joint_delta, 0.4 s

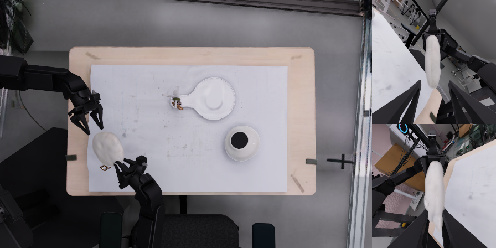R joints -64 44 71 -96 -124 24 54, 397 -54 178, -20 94 -28, 71 -6 -70, 19. L joints 52 -47 -62 93 123 -37 -48, 391 83 168, -14 -99 -6, -73 6 68, 54. Camera 623 -142 1515, 3 4 -100, 82 -57 0

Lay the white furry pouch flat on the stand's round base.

R509535476577543476432481 L458437577542363450603501
